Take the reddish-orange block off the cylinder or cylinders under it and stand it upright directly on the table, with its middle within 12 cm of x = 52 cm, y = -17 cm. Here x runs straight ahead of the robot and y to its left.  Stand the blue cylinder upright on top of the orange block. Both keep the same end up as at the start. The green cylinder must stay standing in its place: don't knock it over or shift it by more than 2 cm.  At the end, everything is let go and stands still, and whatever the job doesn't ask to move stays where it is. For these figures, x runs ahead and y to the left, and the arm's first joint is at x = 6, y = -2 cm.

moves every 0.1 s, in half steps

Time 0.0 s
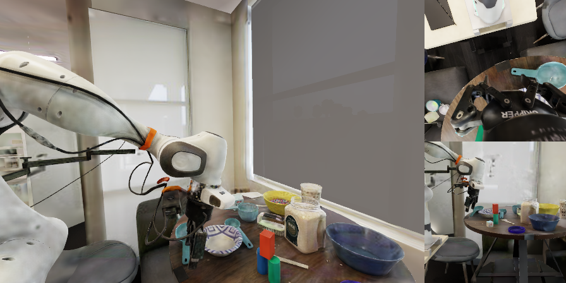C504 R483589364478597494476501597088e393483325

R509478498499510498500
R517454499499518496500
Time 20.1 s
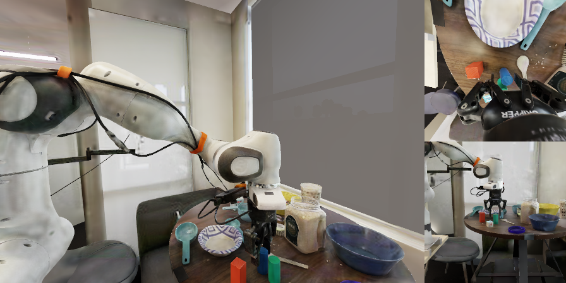C504 R533590365498600500571502571058e424486335

R512518503
R512516503
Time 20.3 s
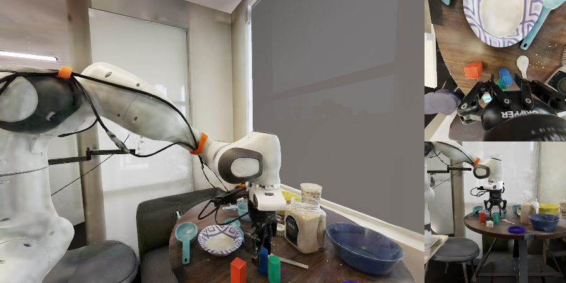C504 R533591365498600500571501571058e424486335

R510514503
R506510502
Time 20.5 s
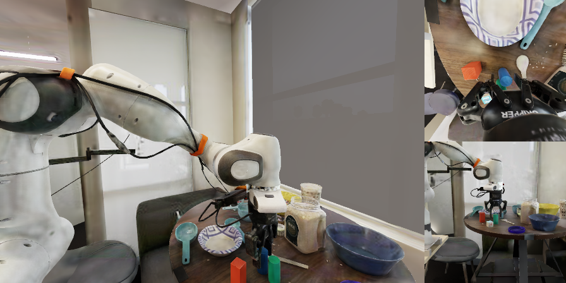C504 R534592365500600500570500571058e425486335

R504504499
hold
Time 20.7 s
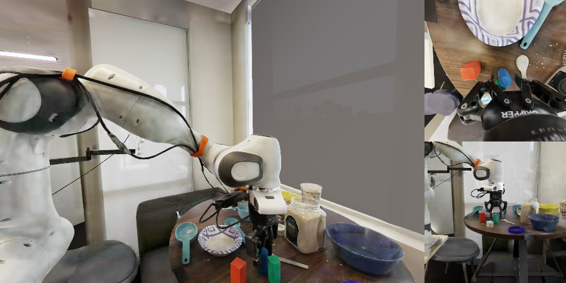C504 R534593365500600500570500571058e425486335

hold
hold
hold
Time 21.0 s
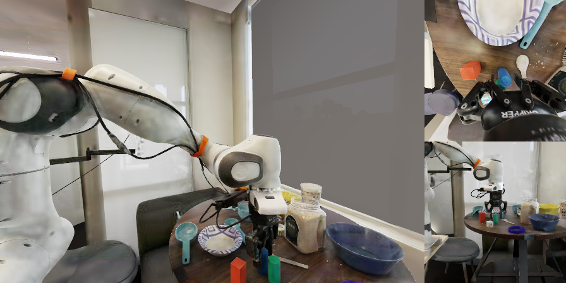C504 R534593365500600500571500571058e425486335

R500498500500500500460
R500496500500500500460
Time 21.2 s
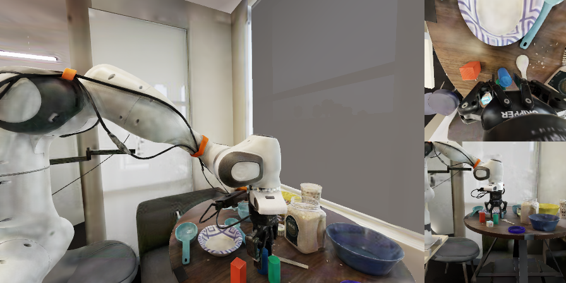C504 R534593365500600500571500571050e425486335

R500496500500500500460
R500496500500500500460
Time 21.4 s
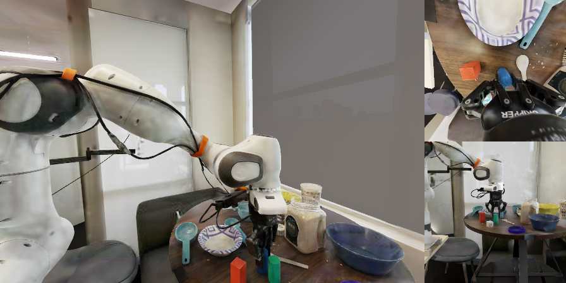C504 R534593365500600500571500571033e425486335

R500496500500500500464
R500496500500500500470
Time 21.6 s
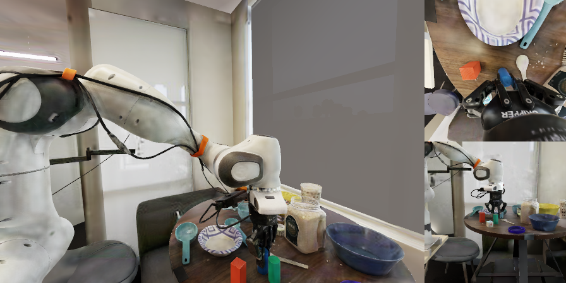C504 R534593365500600500571500571030e425486335

R500496500500500500470
R500496500500500500470
R494466498
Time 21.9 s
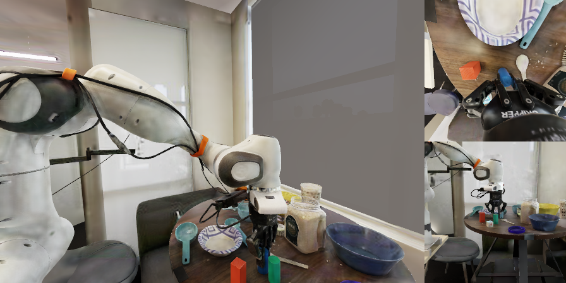C504 R535593365500600500571500571030e425486335

R490436497
R476394489
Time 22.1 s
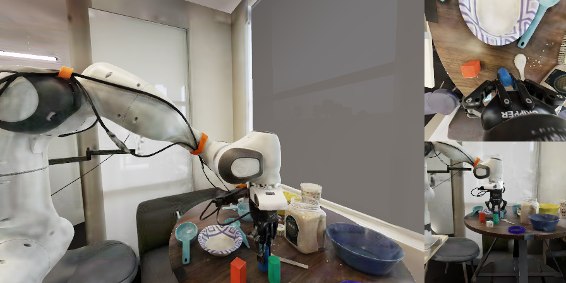C504 R535589365501600500571499571030e424486335

R459366484
R438386469
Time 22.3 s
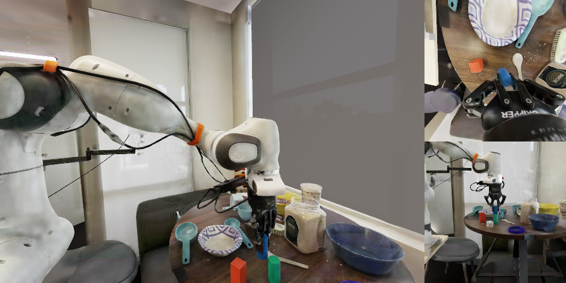C504 R533579364501600500571499571030e419484334

R424420461
R419458457
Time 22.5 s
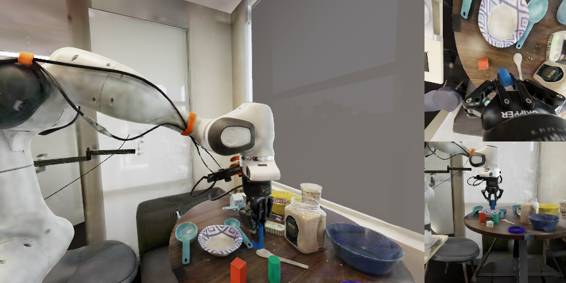C504 R529572362502600500571498570030e413483332

R422484460
R439498472
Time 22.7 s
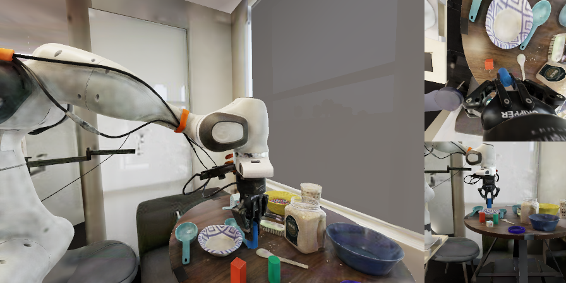C504 R525570359502600501571498570030e409483331

R450514477
R458522481
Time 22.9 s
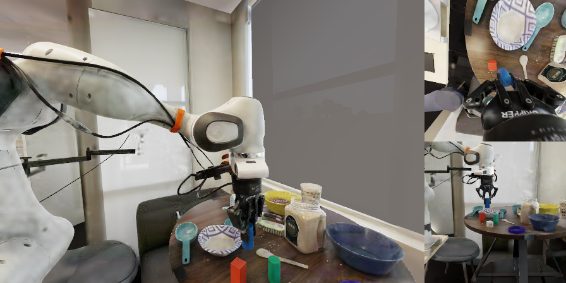C504 R522570358501600501571499570030e406483330

R462528480
R468526482
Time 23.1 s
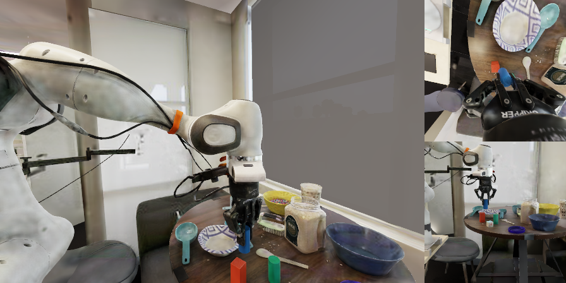C504 R520572357500600500571500570030e405483330

R475524484
R479520486
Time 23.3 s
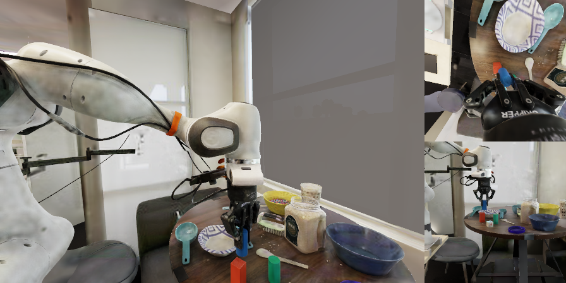C504 R518574357499600500571501570030e404483330

R482520484
R482518484
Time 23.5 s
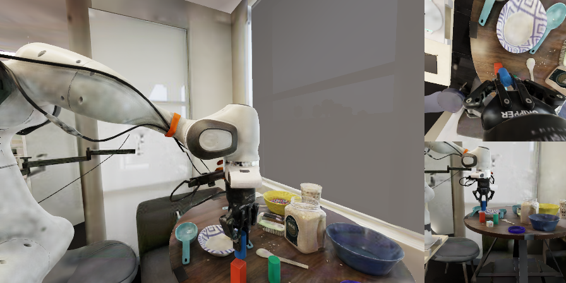C504 R517575356499600500571501570030e404483329

R484516485
R487512488
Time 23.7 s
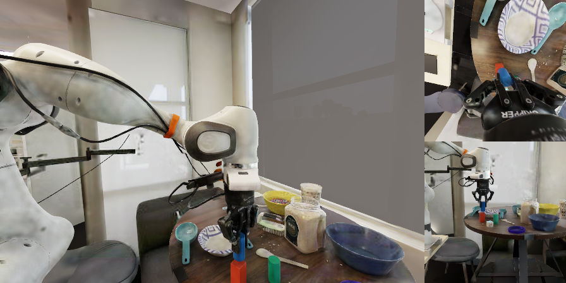C504 R517576356499600500571501570030e403483329

R491508489
R495506490
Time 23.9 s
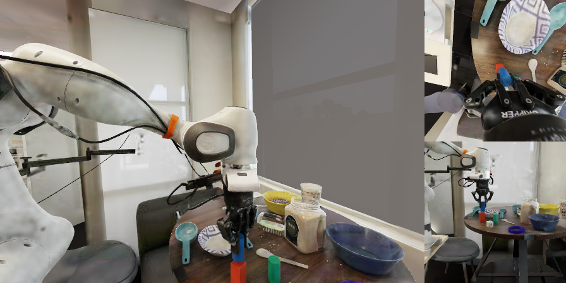C504 R516576356499600500571500570030e402483329

R496504491
R496504491
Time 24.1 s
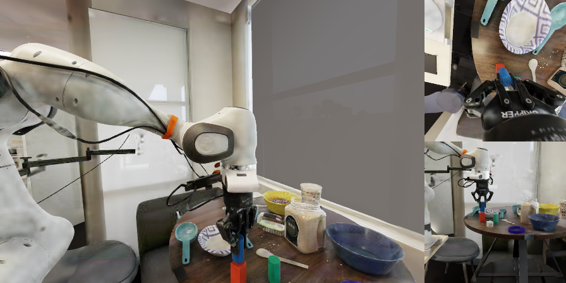C504 R516576355499600501571500571030e402483329

R498502493
R499500496
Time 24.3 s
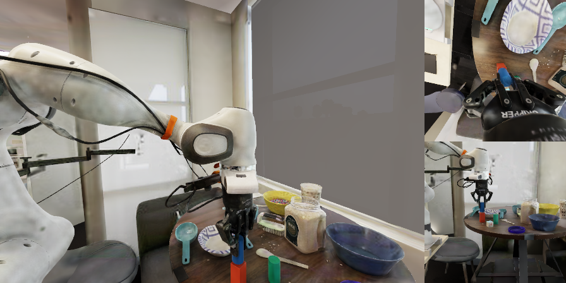C504 R516577354500600501571500571030e401483329

hold
hold
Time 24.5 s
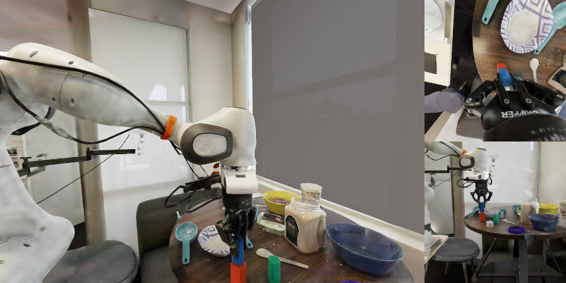C504 R516576354500600501571500571030e401483329

hold
hold
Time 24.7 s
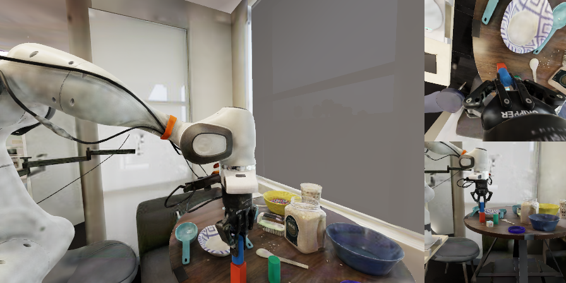C504 R516576354500600501570500571030e401483329

hold
hold
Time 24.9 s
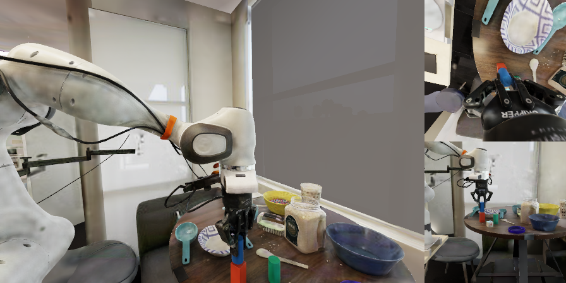C504 R516576354500600500570500571030e401483329

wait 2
R502506501
R502512501
R500514500
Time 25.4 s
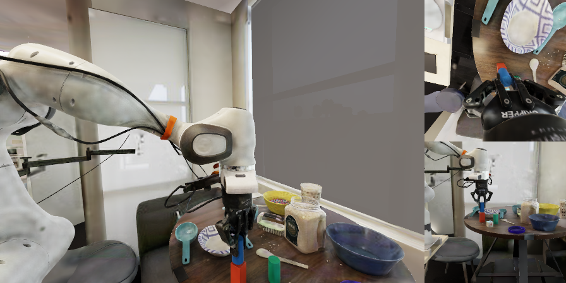C504 R516577354500600500570500571030e401483329

R500514500
R502510501
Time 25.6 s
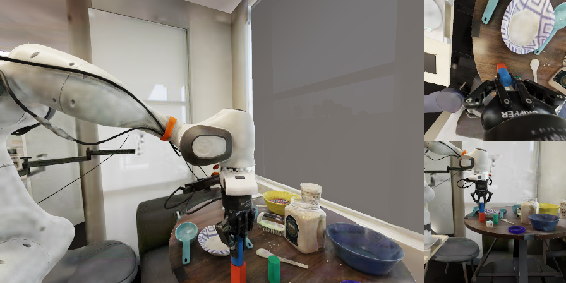C504 R515577354500600500570500571030e401483329

R502508501
R504506501
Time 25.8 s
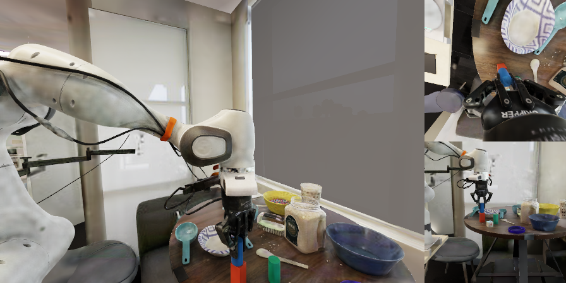C504 R515578354500600500570500571030e401483329

R502504501
R502504501
R502504501
R504504501
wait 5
R502502501499500502536
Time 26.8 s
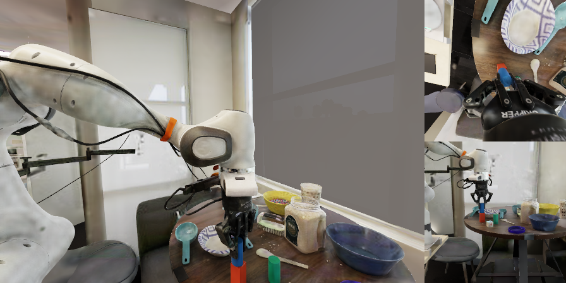C504 R515578354500600500570500571030e401483329

R502502501499500502536
R502502501499500502535
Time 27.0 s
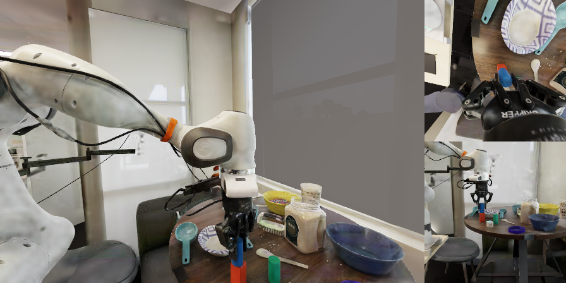C504 R515579354500600500570500571043e402483329

R502496501500500500526
R502470501501500498518
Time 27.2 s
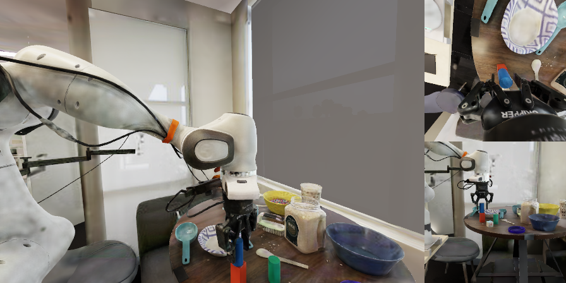C504 R516579354499600500570500571060e403483329

R500448500501500498509
R496426499
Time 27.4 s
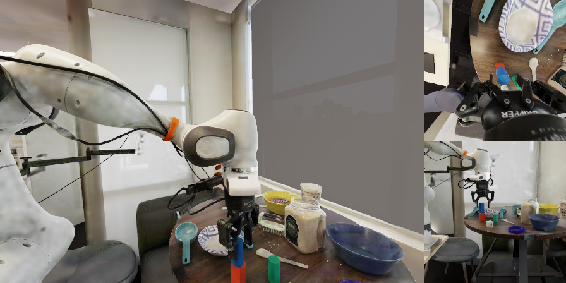C504 R518577355501600501570499571065e403483329

R487410496
R482398497
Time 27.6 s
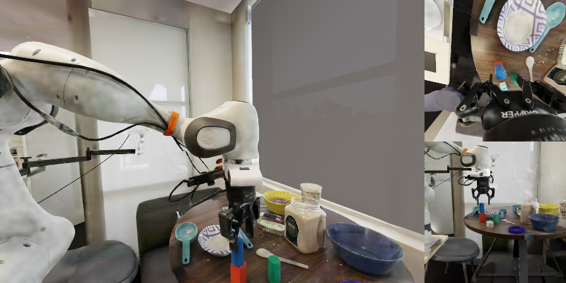C504 R518571355501600501570499571065e402483329

R478392496
R478420496
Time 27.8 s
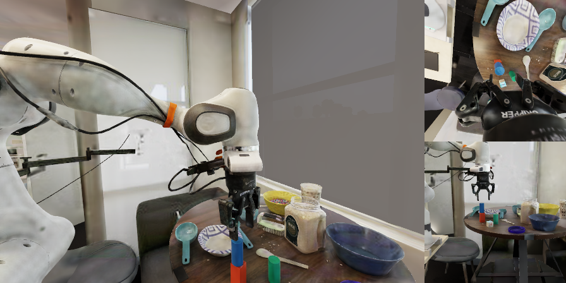C504 R518566355501600501570499571065e401483329

R478450496
R478476496
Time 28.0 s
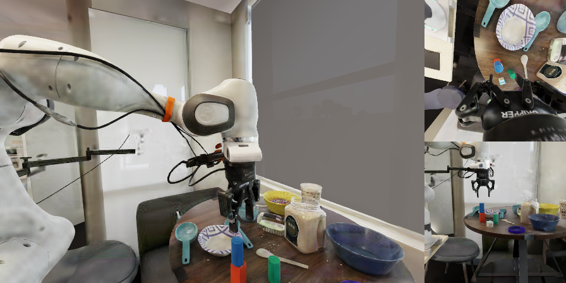C504 R518561355502600501570498571065e400483329

R478490498
R478492498
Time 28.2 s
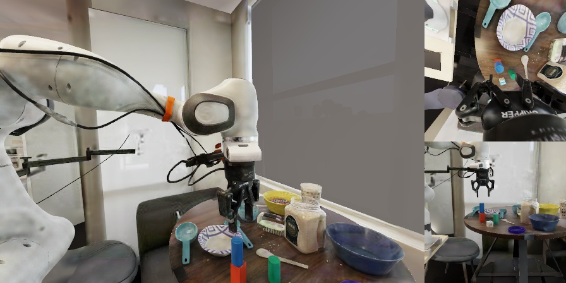C504 R518561355501600500570499571065e400483329

R482492497
R488490499
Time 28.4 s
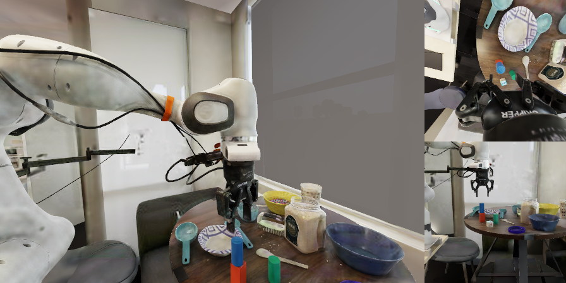C504 R516560354500600500570500571065e400483329

R492492500
R496496501
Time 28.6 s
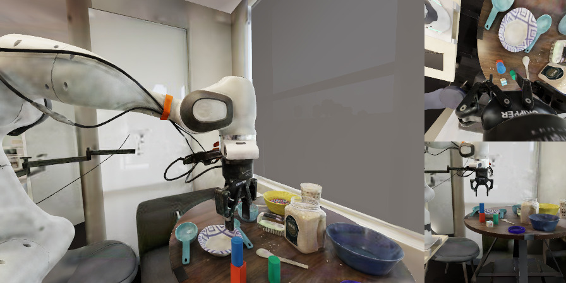C504 R516559354500600500570500571065e399483328

hold
hold
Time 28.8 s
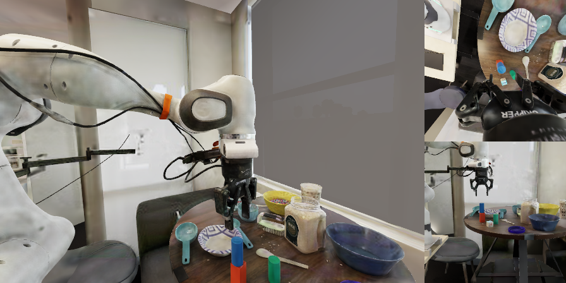C504 R516559354500600500570500571065e399483328

R499504502
R499504502
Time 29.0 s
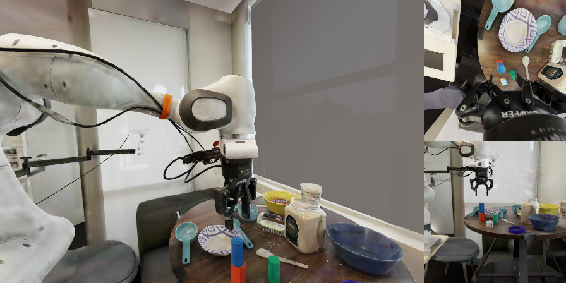C504 R516559354500600500570500571065e399483328

R499504502
R499504502
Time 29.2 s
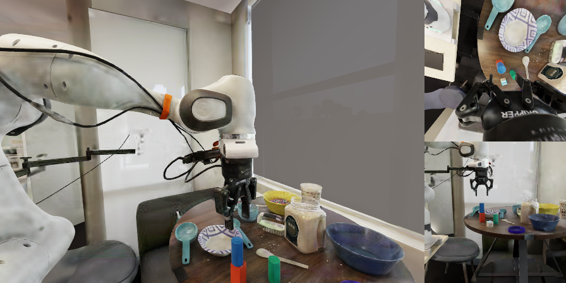C504 R516559354500600500570500571065e399483328

R499504502
R502504501
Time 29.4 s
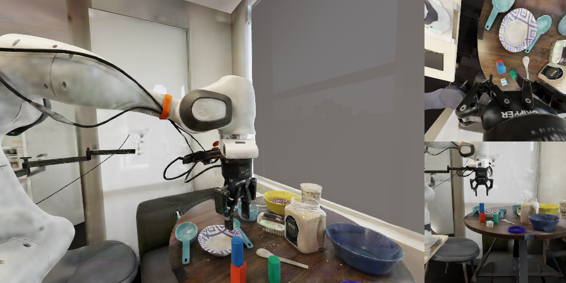C504 R516559354500600500570500571065e399483328

hold
hold
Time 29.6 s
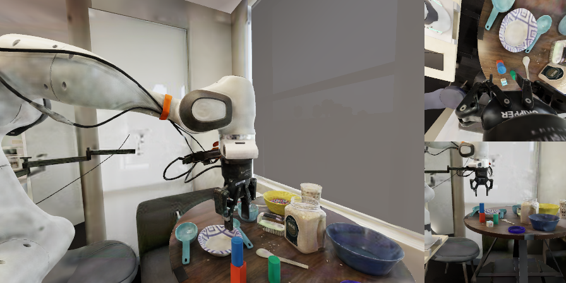C504 R515559354500600500570500571065e399483328

hold
hold
